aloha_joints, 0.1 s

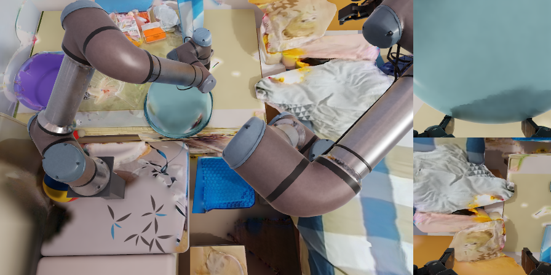R joints 44 -128 110 -93 -71 -42, 366 -486 612, 47 -2 -88, 1 100 -1, 87. L joints 36 -46 95 -138 -90 2, 493 -24 102, -1 0 -100, 81 58 0, 88. Camera -234 -23 1217, 36 -1 -93, -2 -100 1
[0.634, -0.797, 1.655, -2.412, -1.567, 0.027, 1.00, 0.764, -2.226, 1.928, -1.629, -1.242, -0.735, 1.00]

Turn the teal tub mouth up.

[0.636, -0.837, 1.733, -2.452, -1.565, 0.028, 1.00, 0.764, -2.226, 1.928, -1.629, -1.242, -0.735, 1.00]
